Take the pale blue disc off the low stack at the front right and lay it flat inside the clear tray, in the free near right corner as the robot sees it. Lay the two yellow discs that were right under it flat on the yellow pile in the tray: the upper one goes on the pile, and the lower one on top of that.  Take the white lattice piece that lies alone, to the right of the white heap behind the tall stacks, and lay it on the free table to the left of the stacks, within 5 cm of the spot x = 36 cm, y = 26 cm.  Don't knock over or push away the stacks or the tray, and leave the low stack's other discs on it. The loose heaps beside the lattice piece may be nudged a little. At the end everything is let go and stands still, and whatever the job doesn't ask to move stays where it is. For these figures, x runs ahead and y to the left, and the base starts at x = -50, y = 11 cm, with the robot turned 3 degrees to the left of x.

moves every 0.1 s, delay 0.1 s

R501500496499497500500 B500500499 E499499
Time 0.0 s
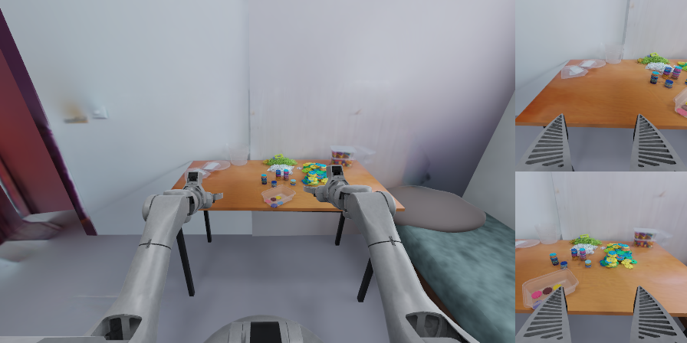C525 R567612439500541591600499501119e553593283 L445617437499547588600502500119e436592283 E500527

R501501492497494500500
R506503480493491499494
R508503472490489498494
R512502467489490496489
R513501465488491496492
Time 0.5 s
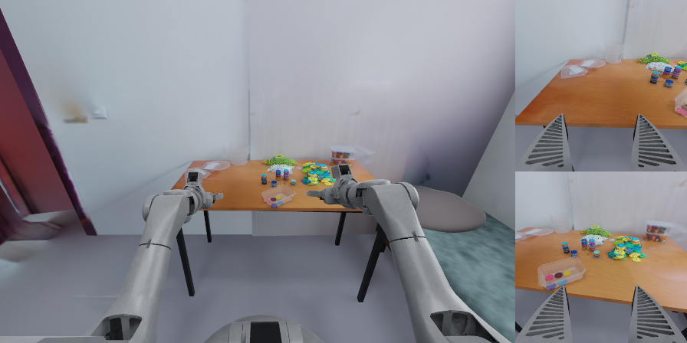C525 R567613430488550586599498515111e564593283 L445618437499547588600502500119e436592283 E500527

R510501470490493497500
R509500470490494496491
R508502464488494496491
R508501478492497496500
R515502474491497495500e571465501
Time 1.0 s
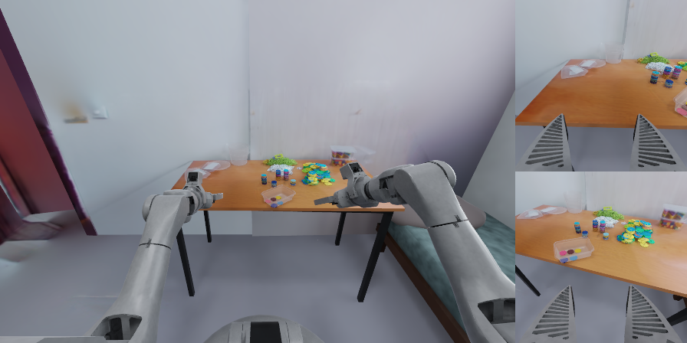C525 R569613417480563575596498527094e582588285 L445618437499547588600502500119e436592283 E500527

R519503463487497494491e573456501
R523502457485497493491e570449502
R526500453484498492500e564444502
R526498467489500493500e548455499
R527496468489501494491e536460500
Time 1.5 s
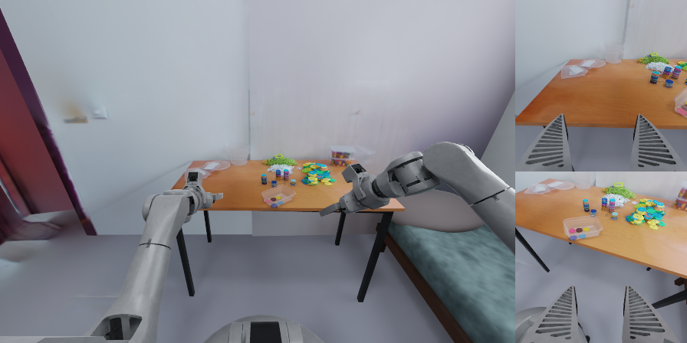C525 R571616402480577561594498534084e605574286 L445618437499547588600502500119e436592283 E500527

R524495469490501494491
R518497468489500494495
R512499480493500496500e517473500
R514494483494501497490
R510496472491501497490
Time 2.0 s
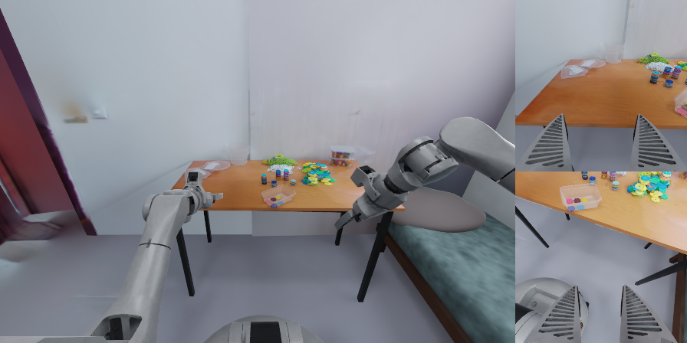C525 R578617386486588546594497535072e617558287 L445618437499547588600502500119e436592283 E500527

R513499466488501495500
R511496482494501497500e510476501
R512491486495502497491
R511496474491502497491
R512495470489503497500
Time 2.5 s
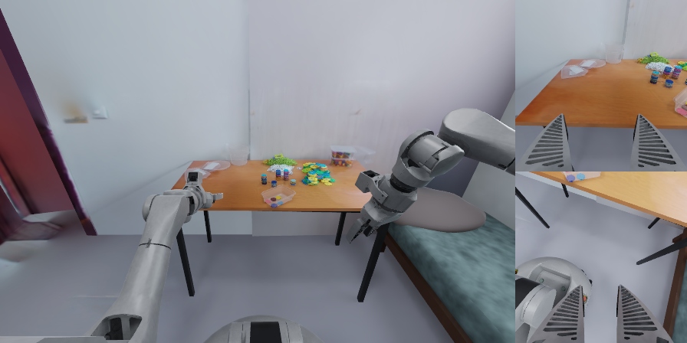C525 R581618371491595529594498534056e622549287 L445618437499547588600502500119e436592283 E500527

R510495483494502497500e508473499
R510486490496503498491
R507492480493502499491
R508489484494502498496
R507490488496502498500
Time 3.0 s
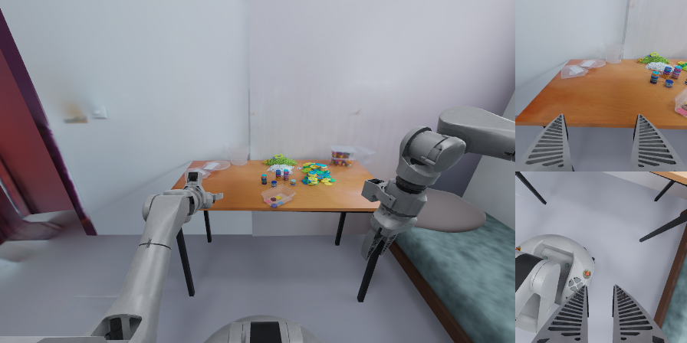C525 R585620355496599511595500532044e625538287 L445618437499547588600502500119e436592283 E500527

R504488498499502499500
R502492497498502500495
R502497492497501500495
R502496494498501500500
R501498493498501500500
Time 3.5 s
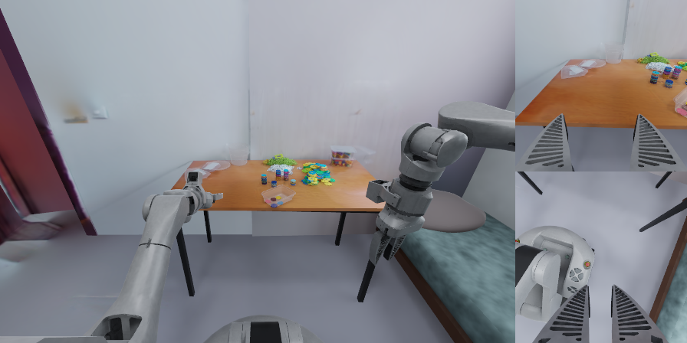C525 R587618350498600505596501530039e625531288 L445618437499547588600502500119e436592283 E500527

R501498495498501500500
R501498496498501500500
R501498495498500500500e500487501
R501498494498500499500e500486501
R501493504
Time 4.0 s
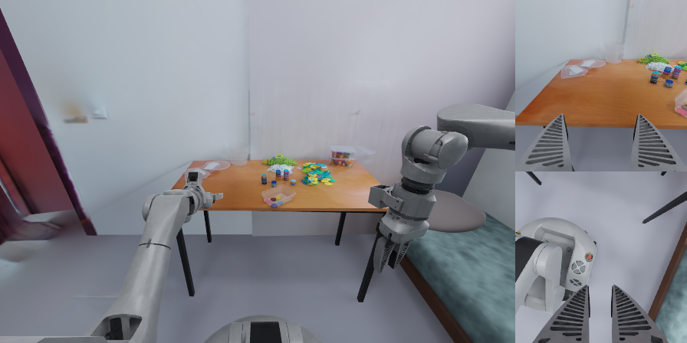C525 R588619346498600499596502529039e626528288 L445618437499547588600502500119e436592283 E500527

R500496503
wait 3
B505500502
B510499504
B515499505
B519498506
B522498506
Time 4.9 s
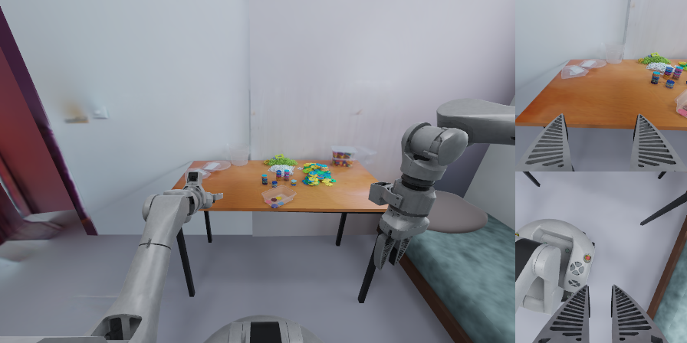C525 R588617347499600500596501529039e626526289 L445618438499547588600502500119e436592283 E500527

B522498507
B523497507
B523497507
B523497507
B523497507
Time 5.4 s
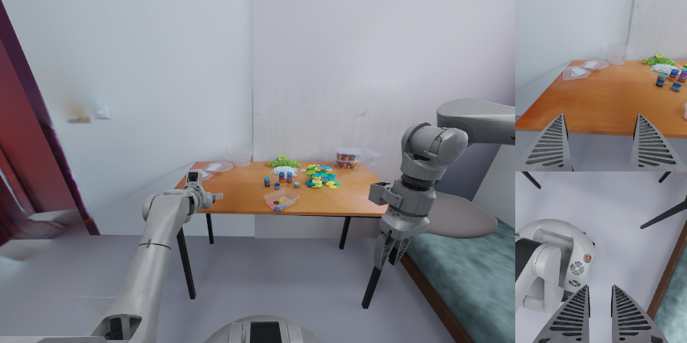C525 R593618346499600500595501530039e631526288 L449618435498547588600502501119e442593280 E500527

B523497507
B522497507
B522497507
B522497507
B522497507
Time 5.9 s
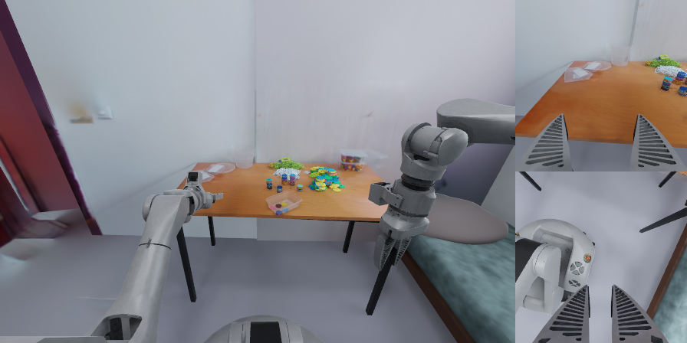C525 R590618352499600500595501531039e629526294 L446618440497547588600502502119e440593285 E500527

B523497507
B523497507
B523497507
B523497507
B523497507
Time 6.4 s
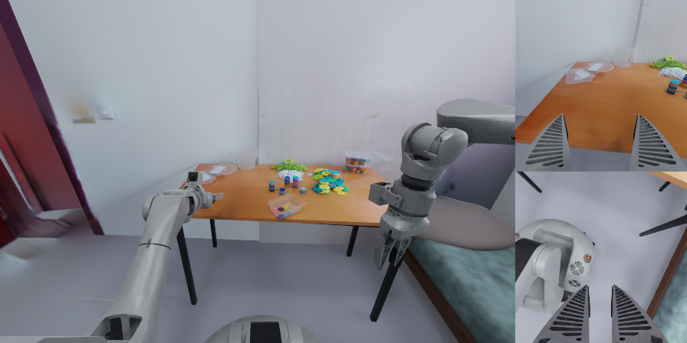C526 R592613354499600500595501530039e631522296 L448614442498547588600502501119e442588287 E500527

B522497507
B522497507
B522496507
B522496507
B523496507
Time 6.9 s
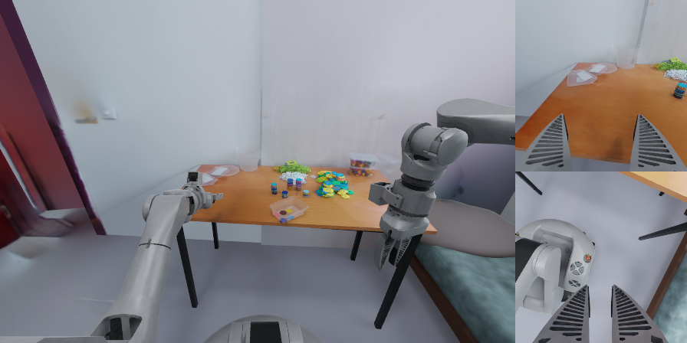C526 R586616349499600500596501529039e624524291 L443616439499547588600502500119e435591284 E500527

B523497507
B523497507
B523497507
B523497507
B522497507
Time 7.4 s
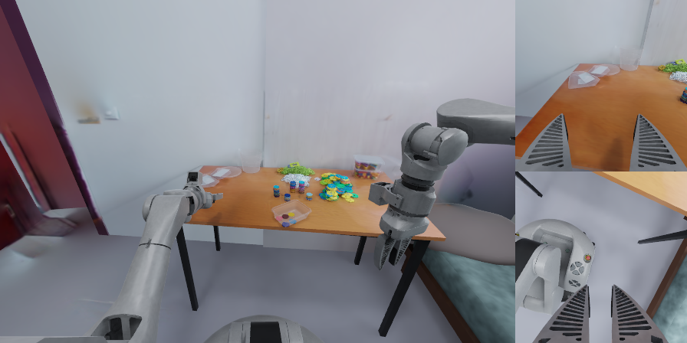C526 R588623352499600500595501530039e627532294 L444624441498547588600502501119e437598286 E500527

B522497507
B522497507
B522497507
B523497506
B523497507
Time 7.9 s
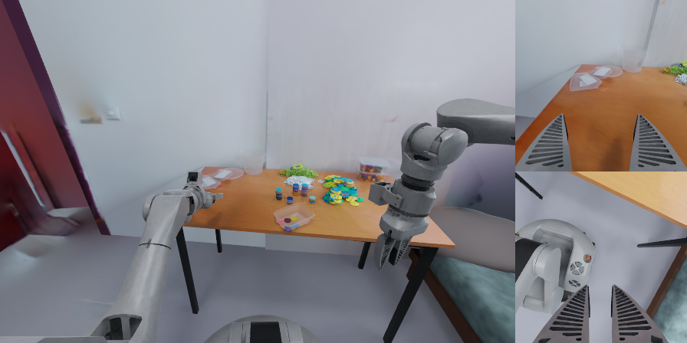C526 R588620348499600500596501529039e626528289 L445620438499547588600502500119e436595283 E500527

B523497507
B523497507
B522497507
B522498507
B522498507
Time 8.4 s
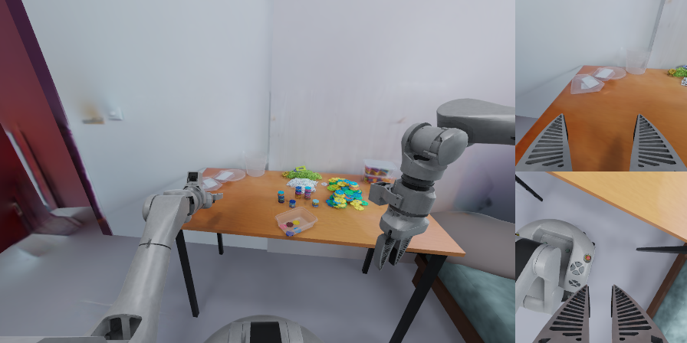C526 R587620348499600500596501529039e625529289 L444621438499547588600502500119e436595283 E500527

B522498507
B523498507
B523498507
B523498507
B523499507
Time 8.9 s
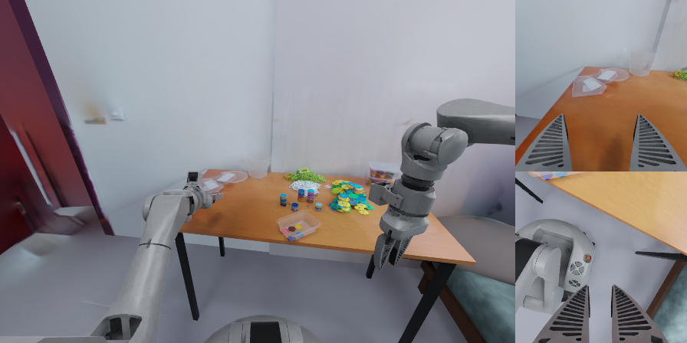C526 R585618348499600500596501529039e623526289 L442618438499547588600502500119e434593283 E500527

B523499507
B523499507
B523499507
B523499507
B523499507
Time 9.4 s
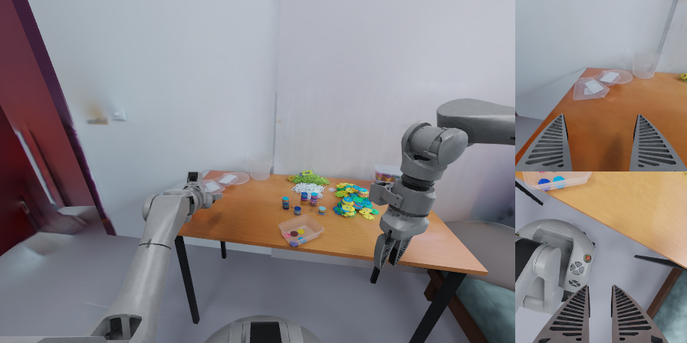C524 R589614353499600500595501532039e629522296 L444614440496547588600502503119e440589285 E500527

B523499507
B523499507
B522499507
B522499506
B522499507
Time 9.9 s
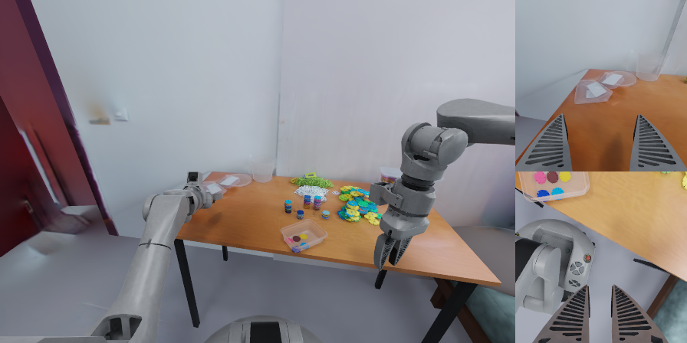C525 R588610352499600500596501529039e626518293 L446610442499547588600502500119e437585288 E500527

B523499507
B523499507
B523499507
B523499507
B523499507
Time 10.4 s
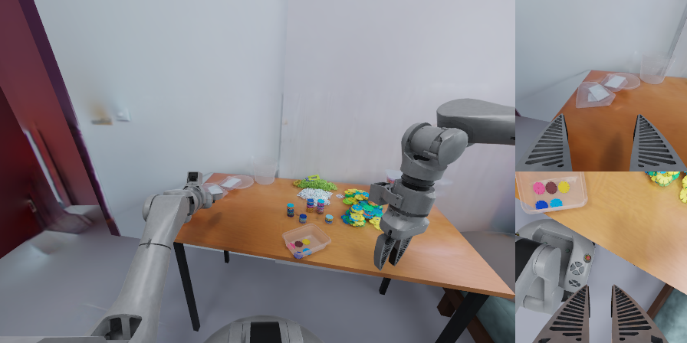C525 R588617349499600500595501530039e627525291 L444617439498547588600502501119e437592284 E500527

B523499507
B523499507
B523499507
B523499507
B523499507
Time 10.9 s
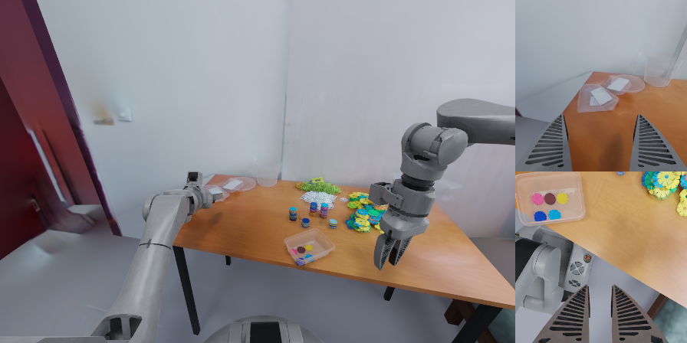C526 R591617350499600500596501529039e629525292 L448617440499547588600502500119e440592285 E500527

B523499507
B523499507
B523499507
B523499507
B522499507
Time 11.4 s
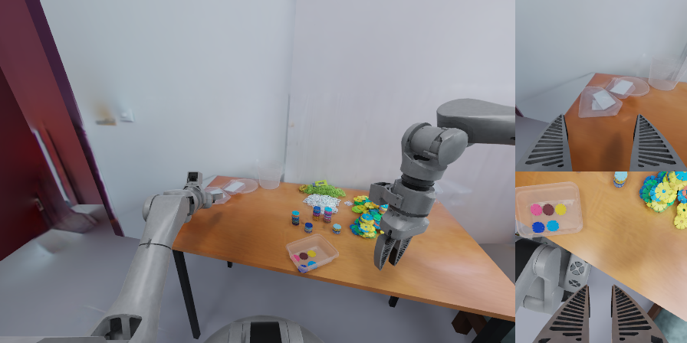C524 R587615348499600500596501529039e625523289 L445615438499547588600502500119e436589284 E500527

B522499507
B522499507
B523499507
B523499506
B523499506
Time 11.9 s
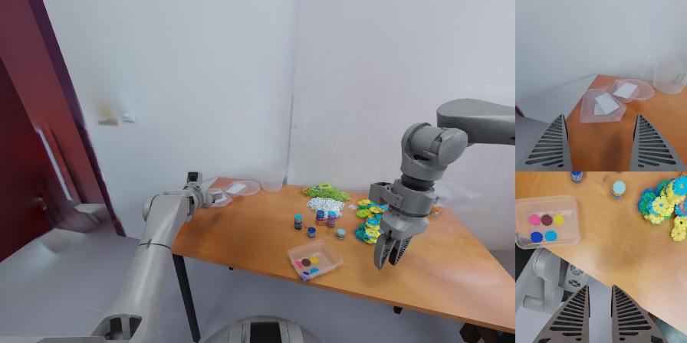C526 R589618348499600500595501530039e628526290 L445619436498547588600502501119e439593281 E500527

B523499506
B523499507
B523499507
B523499507
B523499507
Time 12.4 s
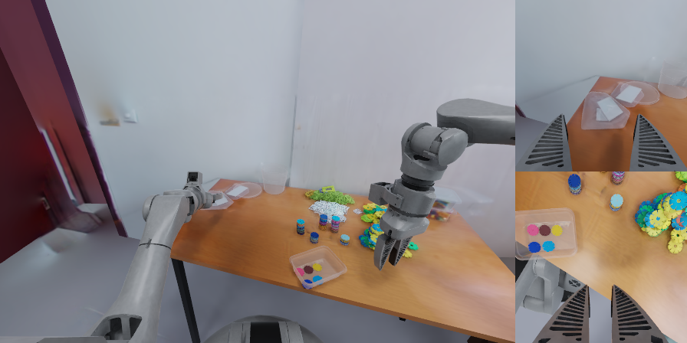C526 R588619345499600500596501529039e626527286 L446619436499547588600502499119e437594281 E500527

B523499507
B523499507
B523499507
B523499507
B523499507
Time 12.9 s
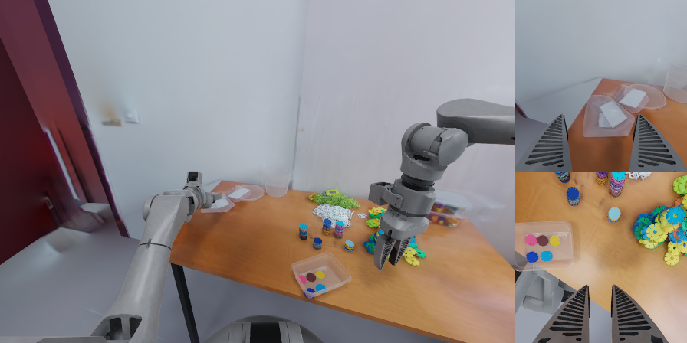C526 R588619349499600500596501529039e627528291 L445620439499547588600502500119e437594284 E500527

B523499507
B523499507
B523498507
B523498507
B523498507
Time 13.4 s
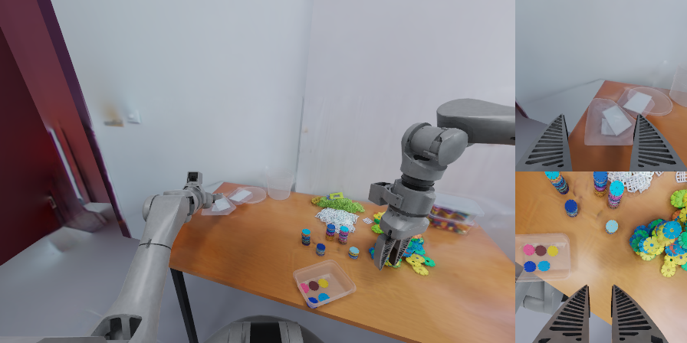C525 R587613345499600500596501530039e625521287 L444613434498547588600502500119e436588280 E500527

B523499507
B523499507
B523499507
B523499507
B523499507
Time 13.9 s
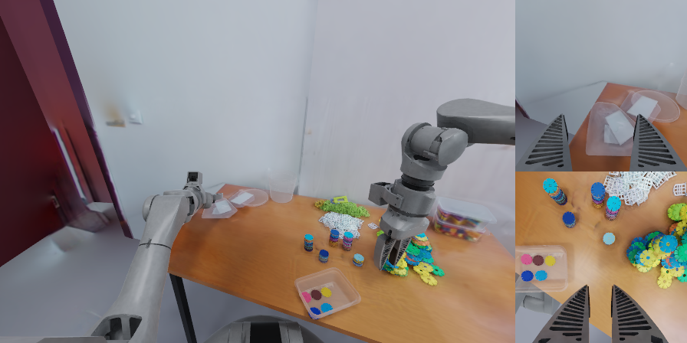C526 R587616350499600500595501530039e625524292 L443617439498547588600502501119e436591285 E500527

B523499507
B523499507
B522499507
B522499507
B522498507
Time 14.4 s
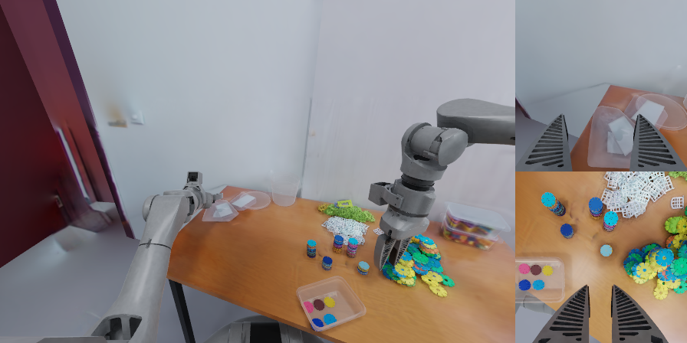C526 R588619346499600500596501528039e625527287 L446619439500547588600502498119e436594284 E500527

B523498507
B523498507
B523499507
B523499507
B523499507
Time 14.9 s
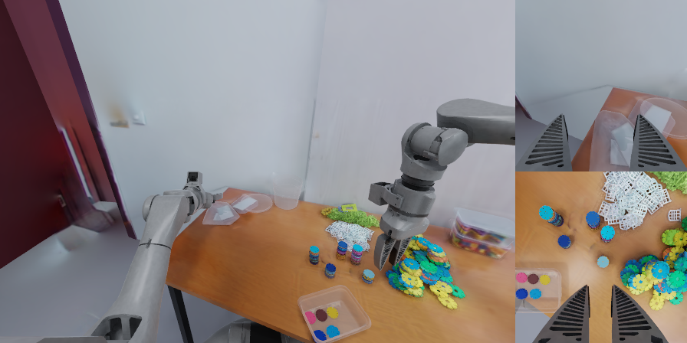C525 R590617351499600500595501530039e628525292 L446617440498547588600502501119e439592285 E500527

B523499507
B523499507
B523498507
B523498507
B523498507
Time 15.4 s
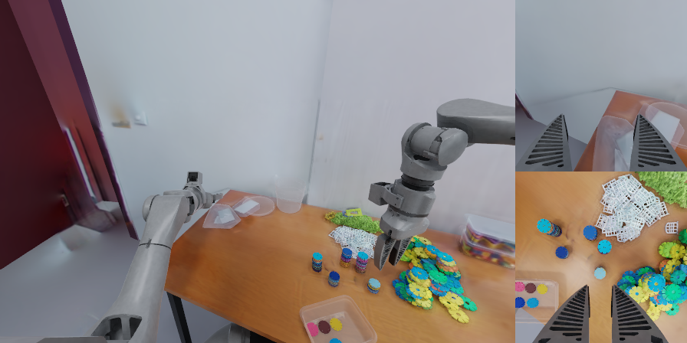C525 R586616349499600500596501529039e624524290 L443616439499547588600502500119e435590284 E500527

B518499505
B513500503
B508500501
B505500500
hold
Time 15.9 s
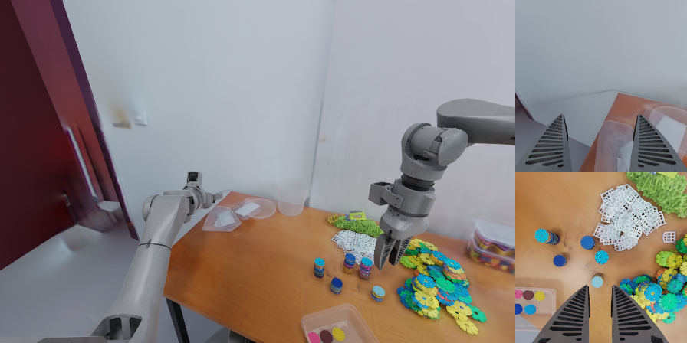C526 R589619344499600500596501529039e627528286 L446620434499547588600502500119e438594279 E500527

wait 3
R499506499
R499511497500501500500
R499521495500502500500
R498524495500503501500
R498521495e501496497
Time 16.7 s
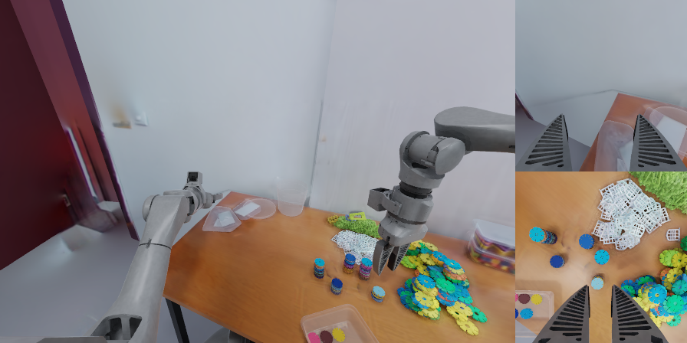C526 R588625343499600500596501528039e627529285 L446620434499547588600502500119e438594279 E500527

R499517496e501492499
R498506506
R498508502
R499510498
R500510497500501499500
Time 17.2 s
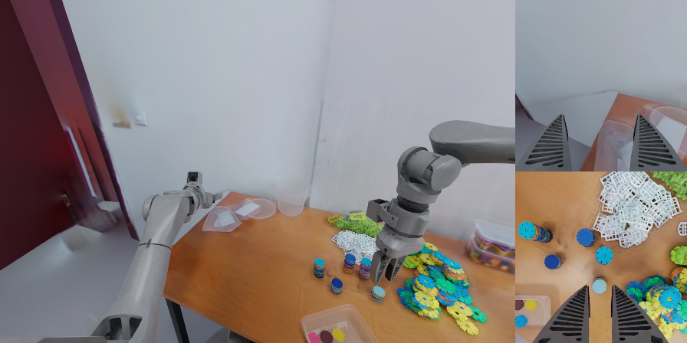C526 R588632342498600500596502526039e628528284 L446620434499547588600502500119e438594279 E500527

R500507498e499490502
R500506498e499488502
R498498509
R499503503
R500507499
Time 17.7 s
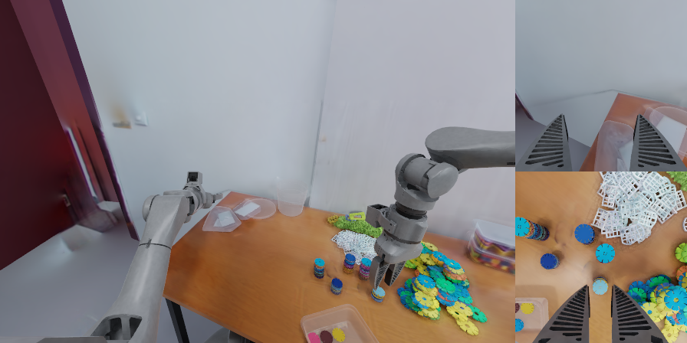C526 R588635341499600500597501525039e628526284 L446620434499547588600502500119e438594279 E500527

R500506498
R500503498e499496501
Re499495502
R500498504
R500499503
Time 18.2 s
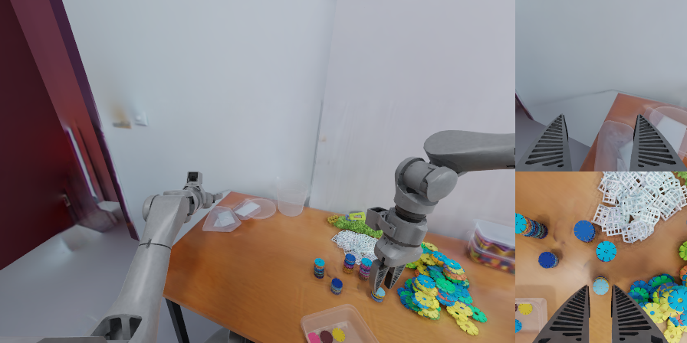C526 R588637340499600500597501525039e628526284 L446620434499547588600502500119e438594279 E500527

hold
hold
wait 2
R500503500500500500476
R501505500500500500476
R501507498499500500491
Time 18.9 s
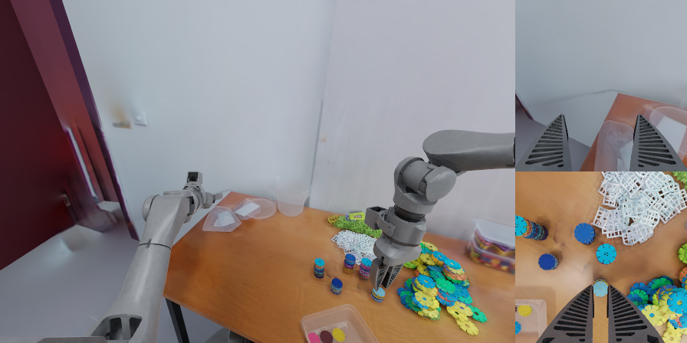C526 R587637341499600501597501526018e628526284 L446620434499547588600502500119e438594279 E500527

R500505498
R500503499
R500503500
R500502500e500494500
Re500494499
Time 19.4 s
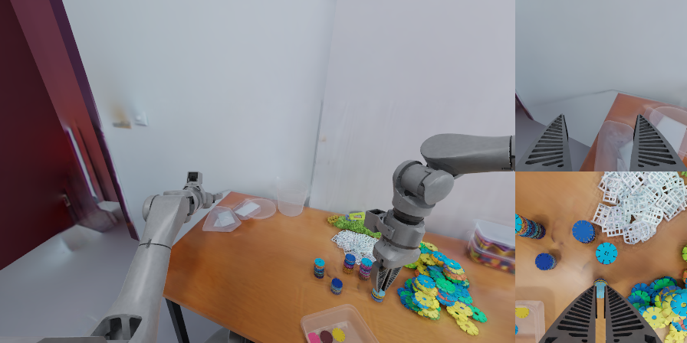C526 R588639340499600499597502526013e627526285 L446620434499547588600502500119e438594279 E500527

R500497503
hold
hold
hold
R501500500
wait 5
R500501500
R500502500
hold
hold
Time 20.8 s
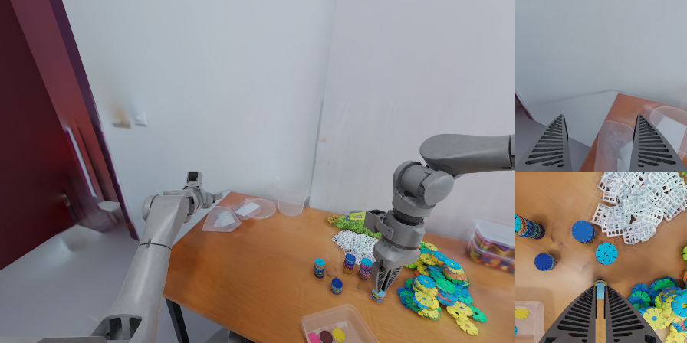C526 R588639340499600500597501526013e627525285 L446620434499547588600502500119e438594279 E500527

hold
hold
hold
hold
hold
R500501499
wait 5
R500501499
hold
hold
hold
hold
R500498500
R500495500
R500495499
R499496498
R499498498500500501525
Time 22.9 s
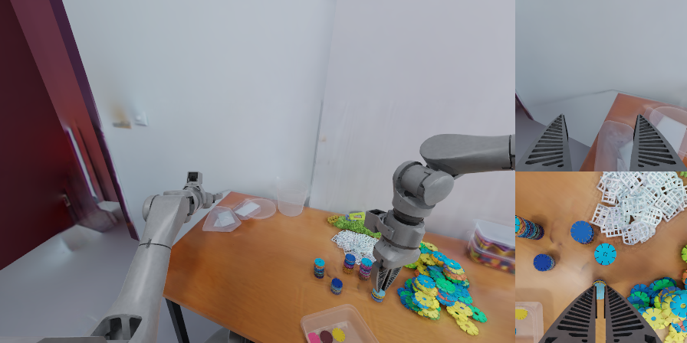C526 R588639341499600500597501526013e627525285 L446620434499547588600502500119e438594279 E500527

R499498499500500501525
R500498500500500500514
R500498500
R499498500
R499498499
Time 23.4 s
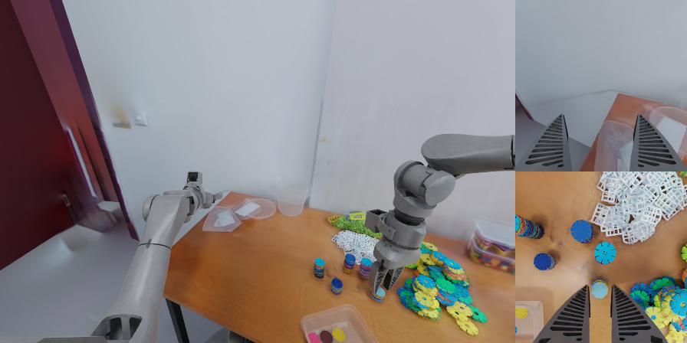C526 R588639340499600500597501525037e628525285 L446620434499547588600502500119e438594279 E500527

R499499499
R499502500
R500505500
R500505500
R501503502e499495501
R501502503e499494501
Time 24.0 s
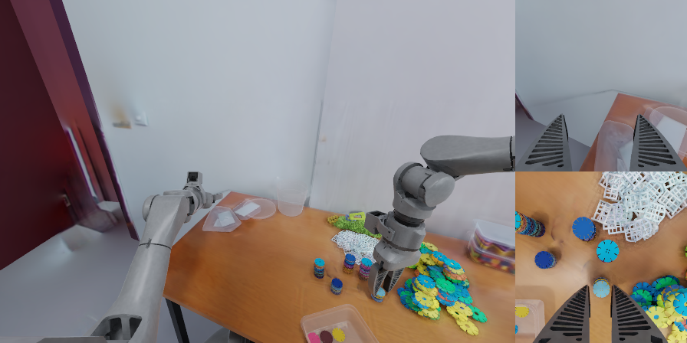C526 R587640339498600499597502525037e627525285 L446620434499547588600502500119e438594279 E500527

R501498507
R502499505
R502500503
R501500502
hold
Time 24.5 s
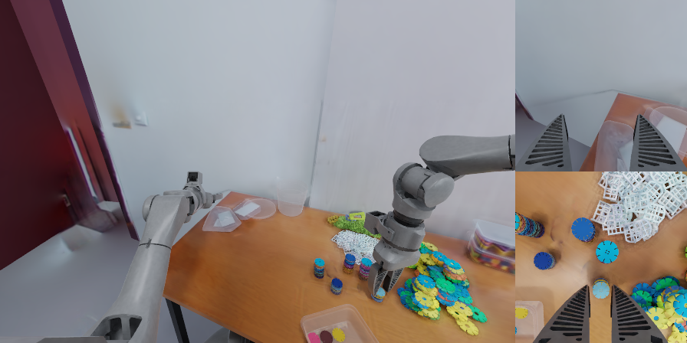C526 R588640340498600500597502526037e627524285 L446620434499547588600502500119e438594279 E500527

hold
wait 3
R500500500500500500495
R500500500500500500495
R500500500500500500494
R500500500500500500494
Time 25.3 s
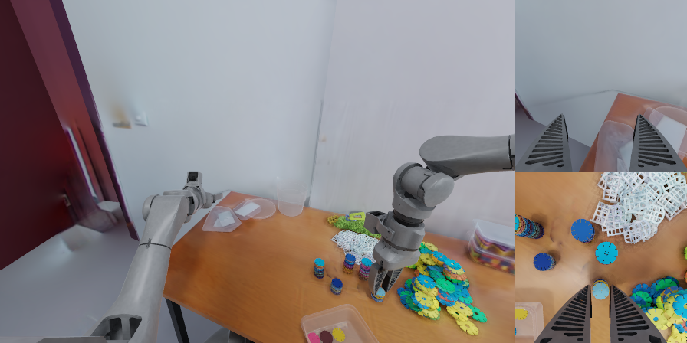C526 R588640340498600500597501525032e627524285 L446620434499547588600502500119e438594279 E500527

R500500500500500500494
R500500500500500500494
R500500500500500500494
R500500500500500500495
R500500499500500500495
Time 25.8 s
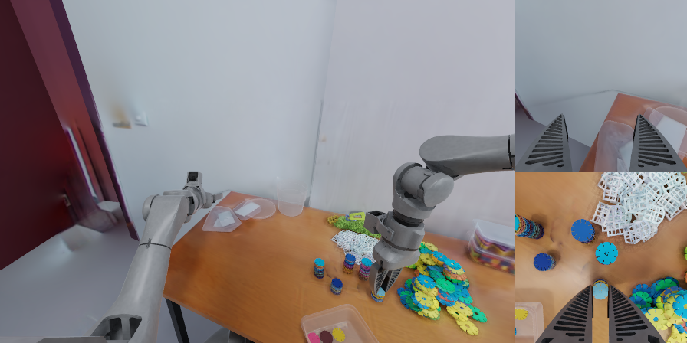C526 R588640340498600500597501525026e627524285 L446620434499547588600502500119e438594279 E500527

R500500499500500500507
hold
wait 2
R500498499
R500495500
R500487500
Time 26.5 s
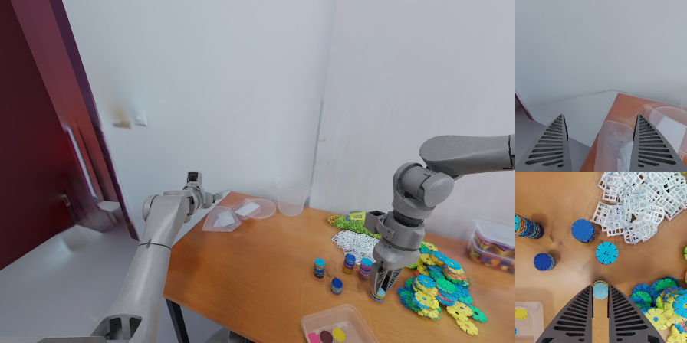C526 R588640341499600500597501525026e627523285 L446620434499547588600502500119e438594279 E500527

R499480497
R491475490
R483473483500500499500
R477482479501499497500
R473492478502500496500e498479501
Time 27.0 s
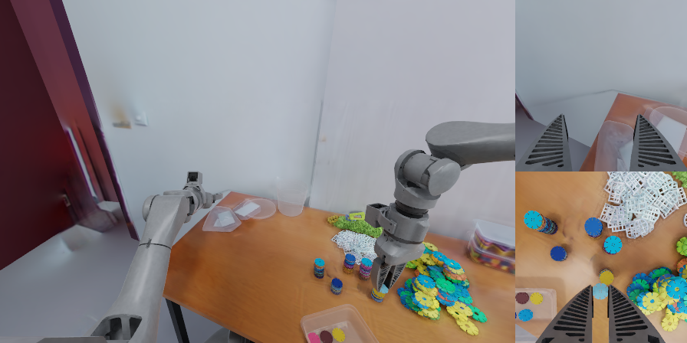C526 R585631336500600499597500525026e628521283 L446620434499547588600502500119e438594279 E500527

R473497476502500496500e496476505
R473492484504499495500
R472495479502499495500
R474499474501500495500
R474500473501500495500e483476523
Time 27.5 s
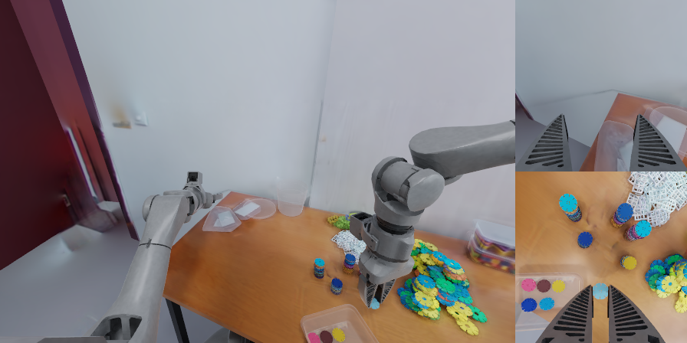C526 R572629324509600503596490525026e626512287 L446620434499547588600502500119e438594279 E500527

R474499474501500496500e477471528
R478498479501499495500
R485499485501499497500
R488501486500499498500e478482519
R488502486500500498500e475479519
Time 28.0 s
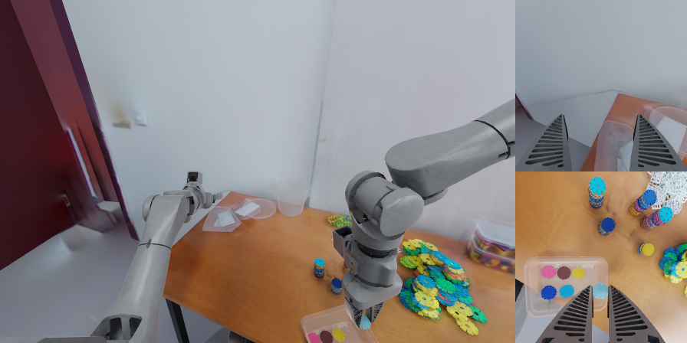C526 R562629313515599505595484525026e617503297 L446620434499547588600502500119e438594279 E500527

R490501490
R491501491500500498500
R492501491e477485513
R496501492e477479511
R499501498
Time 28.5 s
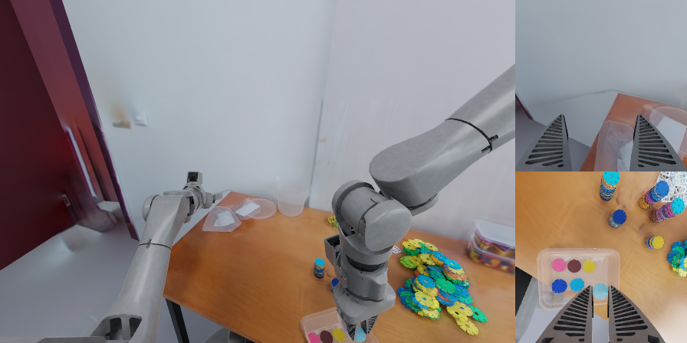C526 R557630309518598505595482525026e607497304 L446620434499547588600502500119e438594279 E500527

R498504498
R498506496e482490508
R497507495e480488508
R500504499
R500502499
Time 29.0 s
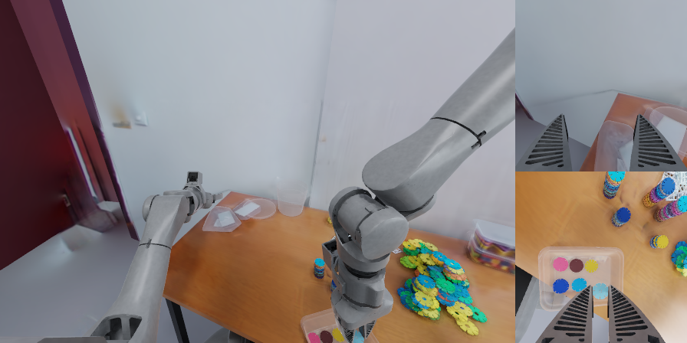C526 R556632308518598506595481525026e601491307 L446620434499547588600502500119e438594279 E500527

R500501498
R500500498
R500500498
R500501498
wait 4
R501507499
R503513499
